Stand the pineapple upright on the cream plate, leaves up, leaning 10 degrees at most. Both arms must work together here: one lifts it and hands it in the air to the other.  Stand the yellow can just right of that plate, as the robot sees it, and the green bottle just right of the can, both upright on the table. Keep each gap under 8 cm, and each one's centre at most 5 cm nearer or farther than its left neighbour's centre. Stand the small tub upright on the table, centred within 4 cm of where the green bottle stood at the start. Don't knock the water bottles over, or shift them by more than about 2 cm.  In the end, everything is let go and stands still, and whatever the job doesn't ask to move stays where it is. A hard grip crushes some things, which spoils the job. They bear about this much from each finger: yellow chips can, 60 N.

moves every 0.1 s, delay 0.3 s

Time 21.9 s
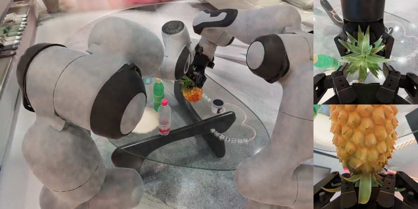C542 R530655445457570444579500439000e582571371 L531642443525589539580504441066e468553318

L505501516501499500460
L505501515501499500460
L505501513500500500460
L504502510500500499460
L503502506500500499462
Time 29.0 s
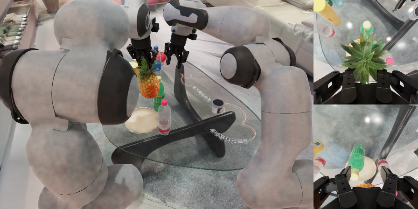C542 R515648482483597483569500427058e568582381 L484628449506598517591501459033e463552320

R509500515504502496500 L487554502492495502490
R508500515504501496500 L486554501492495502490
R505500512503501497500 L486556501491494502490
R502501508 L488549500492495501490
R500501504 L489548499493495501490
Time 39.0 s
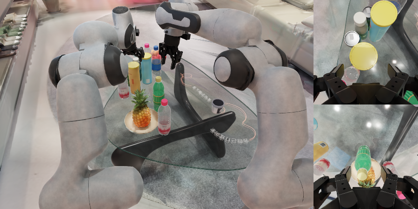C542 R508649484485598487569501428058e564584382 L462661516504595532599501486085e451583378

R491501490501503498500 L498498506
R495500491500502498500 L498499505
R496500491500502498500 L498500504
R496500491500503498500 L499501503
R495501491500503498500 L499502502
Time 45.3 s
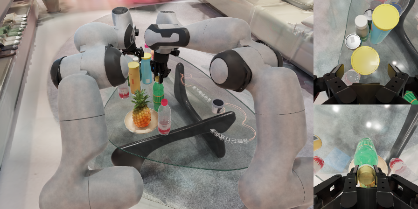C542 R497666477487598488567500426027e560583380 L461661518504594533599500486085e450585379

R530480486
R534486481498498501490
R535491478498497502490
R537494475499497503490
R539495475499497504490
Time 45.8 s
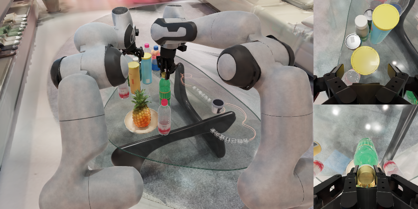C542 R505660477488599490566500425027e564578376 L461661518504594533599500486085e450585379

R540493475500498504490
R541492475501498504490
R527492482501499504490
R527492483501499504490
R527493483501498504490
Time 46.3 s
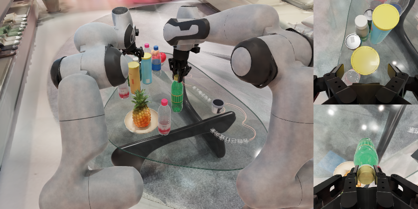C542 R521659470490599487566497425027e570570369 L461661518504594533599500486085e450585379

R528493484502498505490
R524493488502498505490
R522494490502499504490
R518495492502499504490
R513496494502499504490
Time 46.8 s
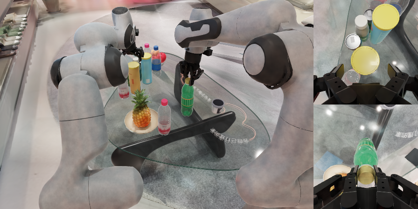C542 R534659462490599487567497425027e574563360 L461661518504594533599500486085e450585379

R510496496502498505490
R508495498502498505490
R505494500502498505490
R504495501502499504490
R502496502502499504490
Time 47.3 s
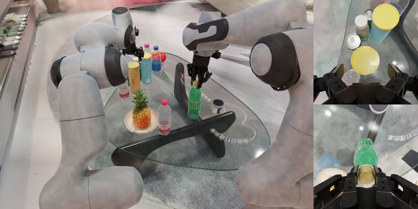C542 R543660457490599487566497425027e576560355 L461661518504594533599500486085e450585379

R502498502502499504490
R502498503502499504490
R501496504502498504490
R499494505502498505490
R498492506502498505490
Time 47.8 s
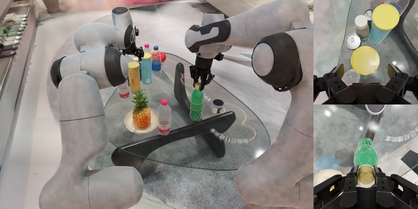C542 R546661456490599487566497425027e577560353 L461661518504594533599500486085e450585379

R497491506502499505490
R497491506502499504490
R496491506502499504490
R497492505501499503490
R498494504
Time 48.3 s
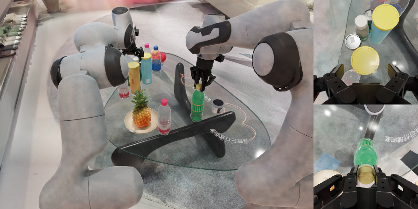C542 R546663455490599487567497425027e577559353 L461661518504594533599500486085e450585379

R498496503
R498499503
R498500502
R498501502
R498501501
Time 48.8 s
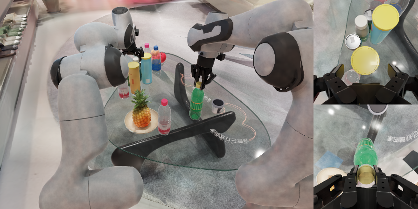C542 R546660456487598488567500426027e577559352 L461661518504594533599500486085e450585379

R498501501
R499502501
R499502501
R500502501
R500503502
R500503502
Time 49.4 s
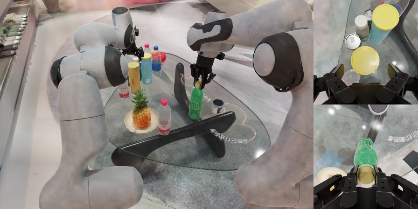C542 R546660456487598488568500426027e577559352 L461661518504594533599500486085e450585379

R499502502
R499501501
hold
hold
hold
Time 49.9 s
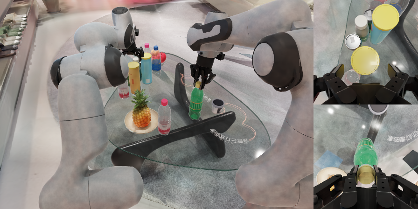C542 R546660457487598488567500426027e577559353 L461661518504594533599500486085e450585379

hold
L500505502
L500510503
L500518505
L501525508
R501501500 L501530509
R501503500 L501532511
R501506501 L501529512
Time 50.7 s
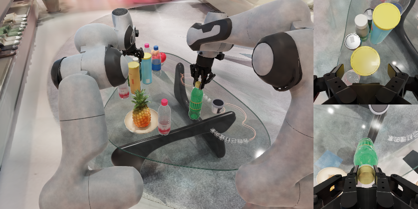C542 R546660457486598488568500426027e577560353 L461663518505594533599500486085e450587380

R501509502 L502525513
R501512503 L502517512
R502514504 L502511511
R502514505 L501505509
R502513506 L501501508
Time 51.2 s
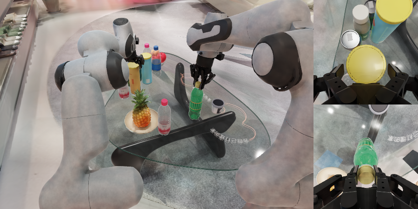C542 R546661457486598487568500426027e577560354 L461675520505594533599499487085e450592383

R502510506 L501499507
R502507506 L501498506
R502505506503500500531 L501499505501500501460
R502504505503500500531 L500499505501500501460
R502504505503500500531 L500500504501500501460
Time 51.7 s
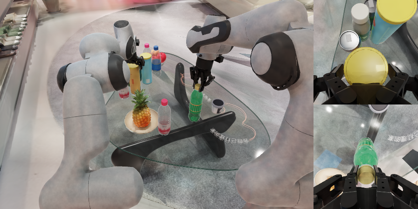C542 R545664457486598486567499426027e577560355 L461677521506594533599499487085e450594385

R502505503502500500524 L500501503501500501460
R503506501501500500512 L501501502500500501460
R503507499 L500501501500500501460
R503507498 L500501501500500500460
R502507497
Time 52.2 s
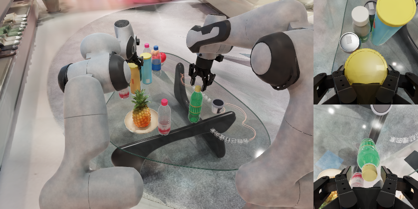C542 R545663459486598488567501426058e577561355 L462677522505594534599500486064e451594385

R501505498
R501503499
hold
hold
hold
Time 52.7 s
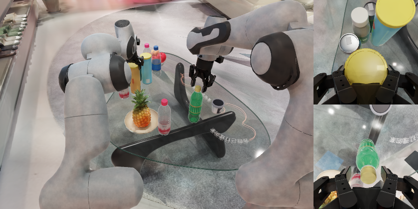C542 R546665458486598488567501426058e577561355 L462677523505594534599500486064e451595385

R501492501 L499496499
R502485502 L499492498
R509482506501496499527 L503482494
R515480510501494499527 L507473491
R525490514502490497527 L516465483500501500490
R534502518502487496515 L524458476
R532509517502488496500 L525460472499502501490
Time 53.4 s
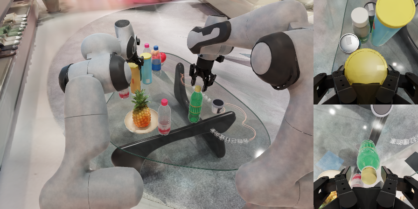C542 R547664459486598489568502427064e578561355 L462676523505594534599500486064e451594385

R530519519502487497500 L529465464
R529527523502487497500 L530470459498501501490
R529531526503486496500 L532474455497501500490
R523526523502489497500 L524479459
R524526522502488497500 L524483458498500500490
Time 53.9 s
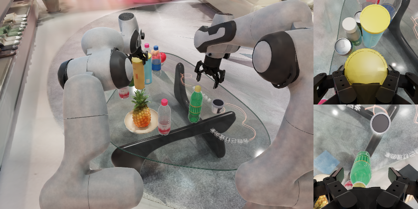C542 R557664463490599491577503436085e579561357 L469667521506593536599500483064e453589382

R526526521503487497500 L524485456
R531528521504486497500 L528487453499500500490
R525522517503489497500 L523488459
R525524514503490497500 L524490456500500500490
R524525512503490497500 L525492453500500500490
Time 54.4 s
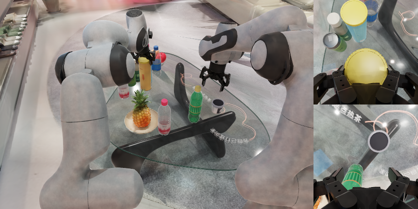C542 R568676470494600494587502451085e582565364 L480662511507594533598500480064e456580376

R526527511503489497500 L527495449500501500490
R520521508502491497500 L520495456
R516519505501493498500 L520496454
R513516503501494498500 L521496452501499500490
R512515503502494498500 L524497449501500500490
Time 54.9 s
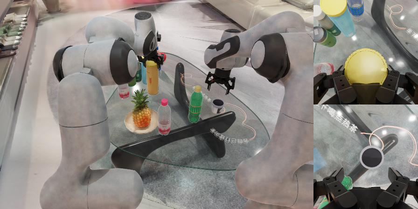C542 R576684474497600498592502462085e584569368 L490661502508594533597500477064e458574370

R509511503502496498500 L518496455
R506507502501497498500 L518497453
R504503501 L517498452500500500490
R502501501 L520499449
R502500501 L514498456
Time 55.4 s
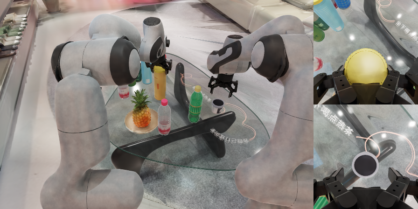C542 R582691475498600499595502469085e586571371 L501663490509594533596499474064e461569363

R502500501 L515499454501499501490
L515501452501500501490
L516502451
L511501456
L507501460
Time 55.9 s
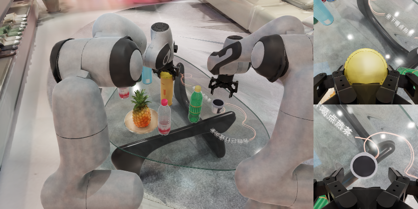C542 R582692475499600499595501470085e586571371 L510665480511594532596499471064e463565358

L503501464501499501490
L501502468
L500502470
L499501473
L497499476
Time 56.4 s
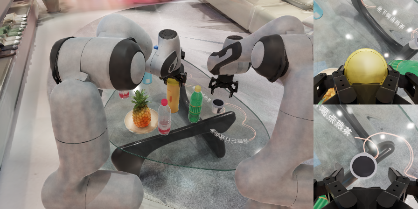C542 R582692475499600499596500471085e586571371 L518668469512594531595499469064e465563353

L496499478
L495499480
L495500480502499501490
L495501480
L494501481
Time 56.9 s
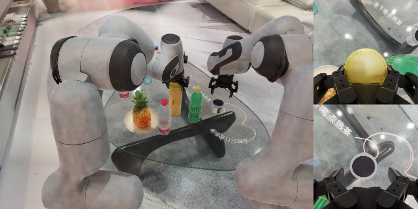C542 R582692475499600499596500471085e586571371 L520670465512594531595498468064e466562352

L493499482
L493496484
L492495485501497501490
L492494486501497501490
L492494486501497501490
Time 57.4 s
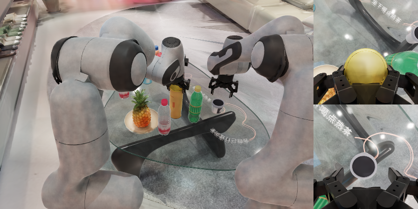C542 R582692475499600499596500470085e586571371 L521672464512594532594499467064e466562352

L492494487
L493496488
L495498492
L497500496
L499502500
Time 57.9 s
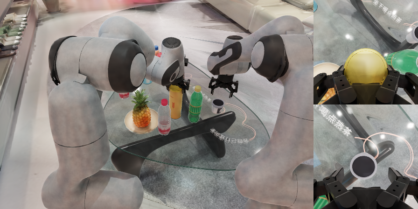C542 R582692475499600499595500470085e586571371 L520671462511594533595499469064e466561350

L501503503
L502503504
L502503504
L503503504
L503503504
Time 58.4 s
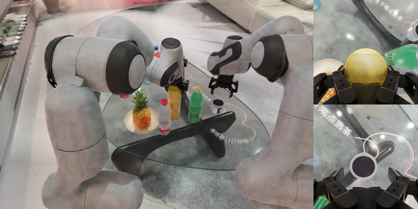C542 R582692475499600499595500470085e586571372 L519670459510594533595500470064e466560347

L503503504
L502502504
L502501504
L502500504
L501499503
L501499502
hold
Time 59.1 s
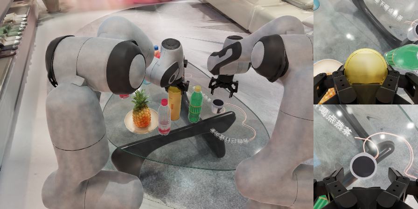C542 R582692475499600499595500470085e586571372 L519671459510594533595500470064e466560348

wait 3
R498504500
R497508500
R495516500
R495523499
R495529499
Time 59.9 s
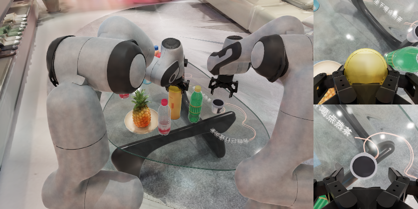C542 R582692475499600499595500470085e586572372 L520671460511594533595500470064e466560348

R496532498
R498531498 L499502499
R500528499 L500503500
R501521499 L500506500
R502514500 L500509501
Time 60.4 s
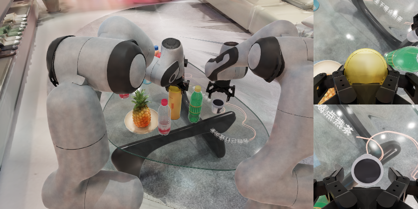C542 R580701475499600499595501470085e586575375 L519671460511594533595500470064e466560348

R502506500 L501512502
R502501501 L501513503
R502498501 L502512503
R501498501 L503510504
R501498501 L503506505
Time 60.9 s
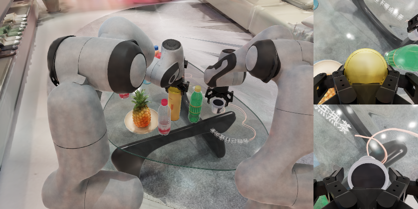C542 R580708475499600499595501470085e587578379 L519673460510594532595501469064e466561349

R501498501 L503503505
R502498501500501500460 L502501505501499498521
R501498500500501500460 L502499504501499499521
R501498500500501500460 L502499504501499499521
R500499499500500500460 L502500503501499499517
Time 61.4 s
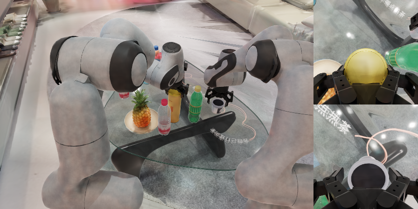C542 R580708475499600499595501470085e587578379 L519676460510595531595501469064e466562351

R500499499500500500460 L501502501501500499505
R500499499500500500460 L500504500
R500499499500500500460 L500504499
L499503498
L499501498
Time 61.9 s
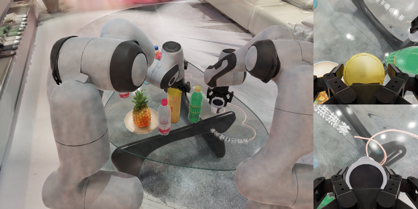C542 R580708475499600500595500470067e586578379 L520675461510594533595500470085e466562351

hold
L499499498
L499499498
L499491497
L498483496
L495471489499501501500
L492460482498502501500
R500496498 L487456470497505502500
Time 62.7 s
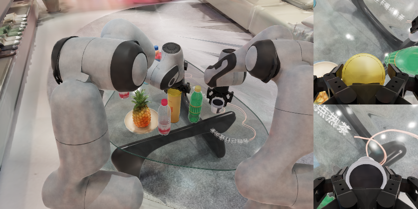C542 R580708475499600500595500470067e586578379 L520676461511594533595500469085e466562351

R500493497 L482456461496507502500
R500490497 L480463457495508503500
R497486497 L474470453494509503500
R494483497 L470476451494510503500
R491481496499499500490 L468479451494511503500
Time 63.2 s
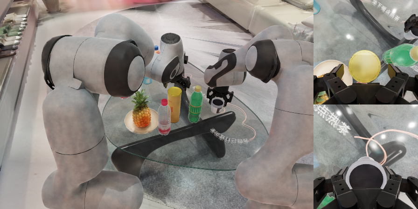C542 R580708475499600500595500470067e586578379 L518665458511594532594501466085e466558343

R492484495 L474485460495508503500
R485485498498498500490 L471486463495508503500
R478486501498498501490 L467487465494509502500
R472486504498497501490 L461487464493511502500
R476489504498498501490 L468490470495508501500
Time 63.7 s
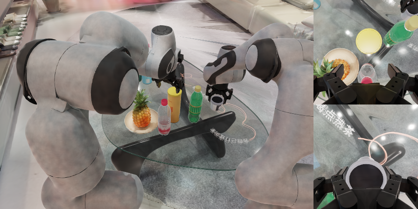C542 R579704477500600501596500471067e585576377 L509656445509596526589504455085e464553327

R472491508498497501490 L466490471495508501500
R468494511498496500490 L465490471495509501500
R463495514498495500490 L461491469494511501500
R468498514498496500490 L467491473495509500500
R465502517498496500490 L466491472495509500500
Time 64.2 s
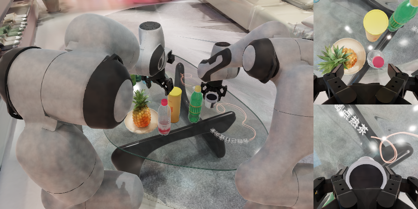C542 R570700478500600501597501474067e583576377 L497653438507598520584505447085e462552318

R464505519498496501490 L465491471495509500500
R461507521498495501490 L462491469494511501500
R468507519498496501490 L469492473495509500500
R466507519498496500490 L467492472495509500500
R464506518498496500490 L465493471495510501500
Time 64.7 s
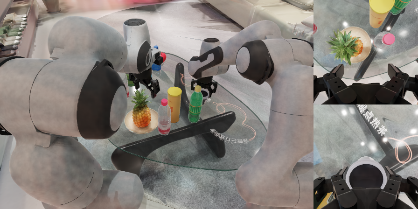C542 R557697481500600501598500480067e578577378 L483650432505599514578505438085e460552311

R459506518498495500490 L460494469495511502500
R465505515498496500490 L466495473496509502500
R462506513498496501490 L465495472496510502500
R460506511498496501490 L465495471496511502500
R457506511498495501490 L462495469495511503500
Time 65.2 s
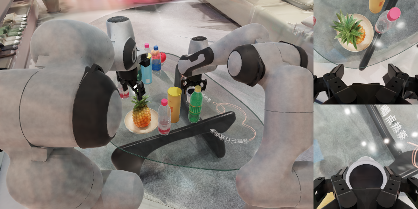C542 R544697486500600501599500486067e574582382 L469648426504600508571503430085e458552306

R453506507498494500490 L464495471495510502500
R450506503498494500490 L468495473496509502500
R451507500498495500490 L474496475496509501500
R452506495499495500490 L484497480497507501500
R455506493499495500490 L493498483498505500500
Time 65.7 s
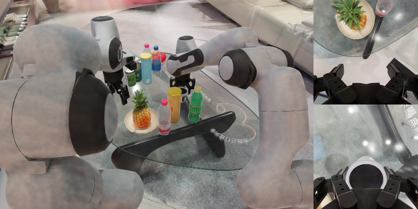C542 R528697487500600501600500492067e568587384 L455647419501600503564501423085e457553302

R459505491498495500490 L498498487499503500500
R469505494498496501490 L500498488499503500500
R475506496498497501490 L500498488499503500500
R481508498 L500498488499503500500
R483509499498498500490 L500498489
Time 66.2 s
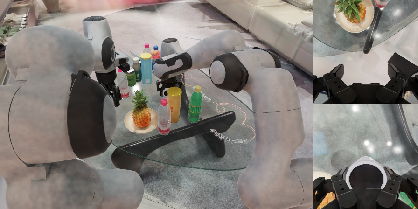C542 R510698483500600501600500499067e562589385 L450647417500600501561500420085e457553299

R484509499 L500498492
R485509500 L501499496
R487507501499499501490
R490508501 L502501501
R491509502 L502501502
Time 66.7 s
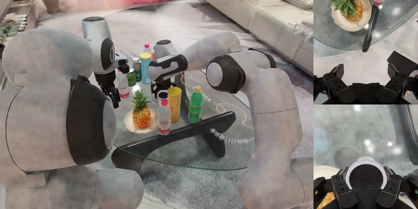C542 R504699480500600500600500502067e559590384 L450646414500600500558500419085e457554297

R492511503499499501490 L501501502
R491512503 L501501502
R492511504 L501501502
R493508505 L501501502
R494506506 L501501502
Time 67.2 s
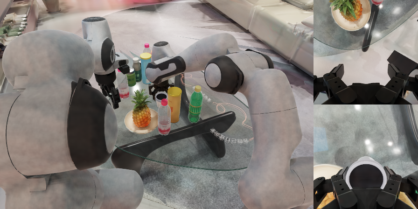C542 R501700479501600500600500504067e558591385 L450646413499600500558500419085e457554296

R494505507 L501501502
R495504507 L501501502
R495505507 L501501502
R495505506 L501501502
R497504504 L501501502
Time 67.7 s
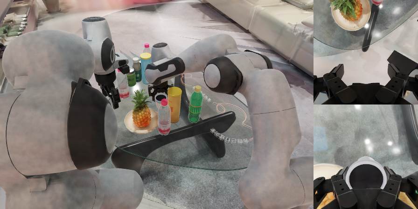C542 R501701478501600499600499504067e558592385 L450646413499600500558500419085e457554296

R499503502 L501501502
L500500502
R502498500 L500499502
R502497499 L500499503
R501497498 L500498503
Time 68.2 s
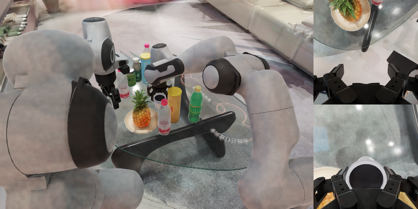C542 R499703480499600500600501504067e558594386 L450647413500600500558500419085e457554296

R501498497 L500498502
R501498496 L500499502
R501499497
R502498497
R502498498
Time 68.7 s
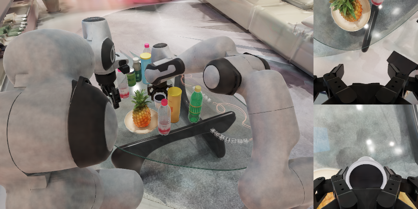C542 R499703481499600500600501504067e558594387 L450646413500600500558500419085e457554297

R502498498
R501498498
R501498498
R501498498
R501498498
R501498498
R501499498
R501500498
R501501498
R501501499
